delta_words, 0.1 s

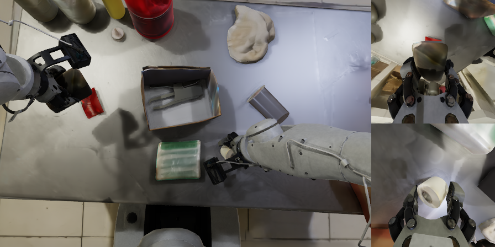R 159 841 -14, -19 98 -10, -46 1 89, 72. L -276 657 141, 14 99 10, 58 0 -82, 59. Camera 861, 2 100 9, 100 -2 0

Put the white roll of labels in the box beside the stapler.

R left 2 up 36 away 6 cw 2 close 41 L right 0 tipaway 0 close 41
